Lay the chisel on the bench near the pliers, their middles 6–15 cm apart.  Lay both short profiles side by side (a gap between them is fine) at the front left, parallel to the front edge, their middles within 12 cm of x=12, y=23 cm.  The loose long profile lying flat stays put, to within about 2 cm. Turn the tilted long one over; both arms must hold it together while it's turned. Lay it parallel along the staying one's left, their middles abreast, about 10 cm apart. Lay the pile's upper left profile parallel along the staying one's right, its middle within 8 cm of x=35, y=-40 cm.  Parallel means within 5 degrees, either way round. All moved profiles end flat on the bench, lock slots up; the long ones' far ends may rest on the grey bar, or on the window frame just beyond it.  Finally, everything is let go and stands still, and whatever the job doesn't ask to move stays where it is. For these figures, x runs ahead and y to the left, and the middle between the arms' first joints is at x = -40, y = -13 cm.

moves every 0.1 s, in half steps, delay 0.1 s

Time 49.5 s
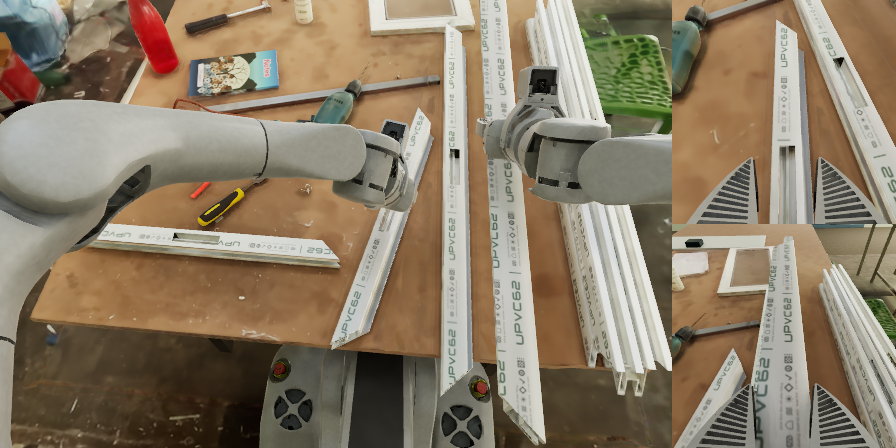C559 R564658395508565575599501488059e605559273 L517691382516587547594501467061e447564305

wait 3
L502512500
L502524500
L500528498
L498530498
L498532498
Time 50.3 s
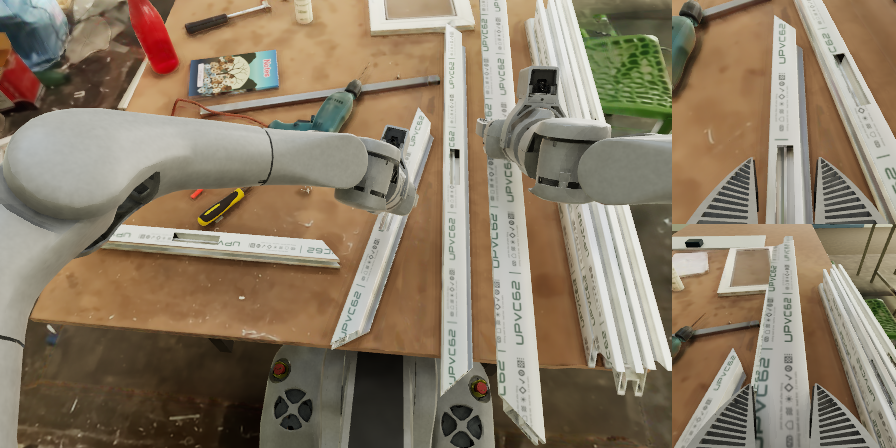C559 R564658395508565575599501488059e605559273 L518694382517586548594500466061e448566306

L498530498
L498530498
L498532498
L500530496
L500518498500502500460
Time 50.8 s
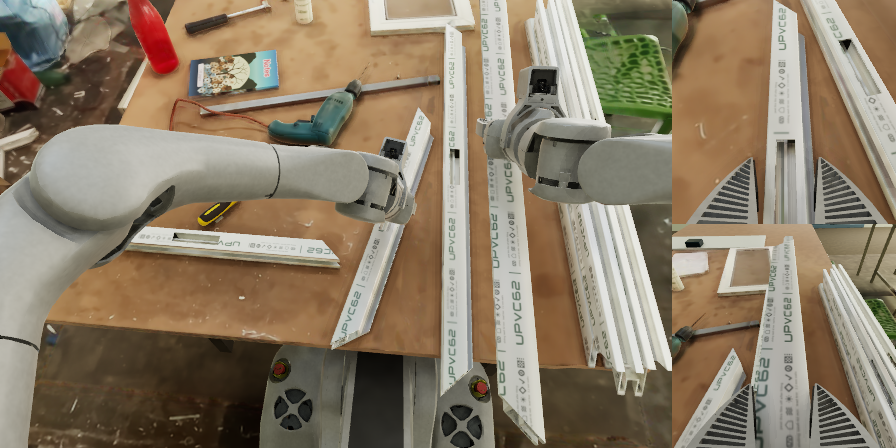C559 R564658395508565575599501488059e605559273 L518701382517586548594500466061e450571306

L498506498500502500460e492510501
L498502498498500500460
L494506497498500500460
L494504499500500500460
L496490496
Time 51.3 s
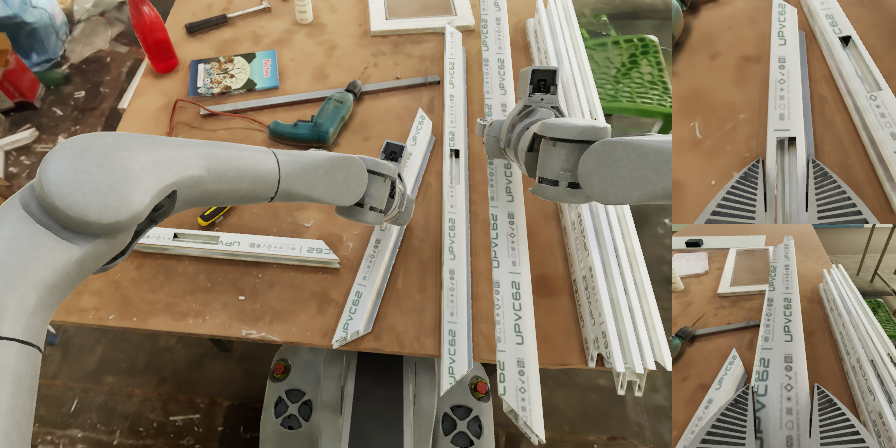C559 R564658395508565575599501488059e605559273 L519703382518586548594500466043e449572306

L496478496
L498470500
L500470504
L500470504
L500468502
